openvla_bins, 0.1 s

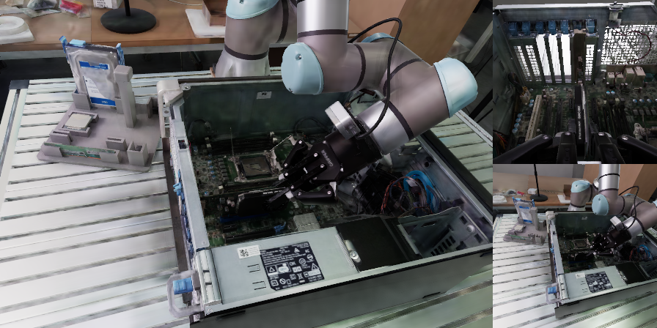R 51 51 543, -80 54 25, -26 -70 66, 16. Camera 512, 13 -68 -72

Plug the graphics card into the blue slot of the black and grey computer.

128 128 128 128 128 128 0
